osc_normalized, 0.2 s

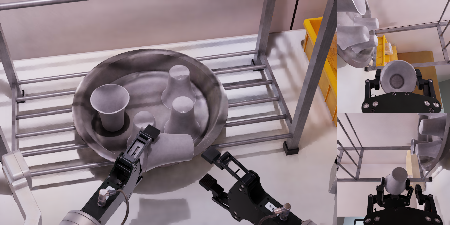R 484 -53 182, 82 57 0, 0 0 -100, 59. L 530 32 189, 76 -64 -8, -4 -16 99, 61. Camera 116 76 782, 62 -12 -78, -18 -98 0

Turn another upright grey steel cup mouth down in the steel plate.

[0.012, 0.014, 0.000, 0.000, 0.000, 0.000, -0.67, -0.023, -0.010, -0.005, -0.089, 0.022, -0.003, 0.39]
